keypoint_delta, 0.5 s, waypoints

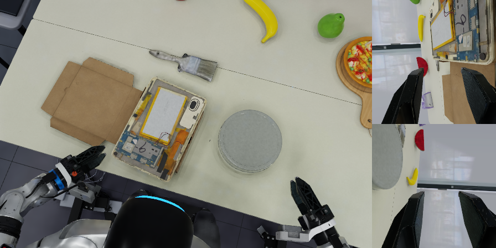R 238 733 74, -40 9 91, -4 -100 8, 36. L -207 811 157, 76 29 59, -18 96 -23, 40. Camera 924, 0 96 27, 100 0 0

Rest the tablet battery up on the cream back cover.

R500499500500506500499497502 L468498511499504499504495496
